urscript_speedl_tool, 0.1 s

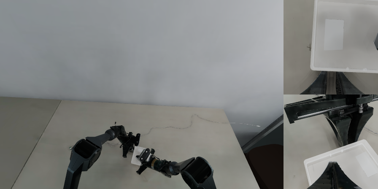R 8 922 342, -68 56 47, 57 1 82, 0. L -32 948 402, 35 93 -9, -19 -2 -98, 15. Camera 964, 2 72 69, 100 -3 0

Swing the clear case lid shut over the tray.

speedl(in_tool([-0.016, 0.001, 0.010, 0.00, 0.00, 0.00]), a=5) # right
rq_move(255) # right
speedl(in_tool([0.003, 0.003, -0.002, 0.00, 0.00, 0.00]), a=5) # left
rq_move(216) # left
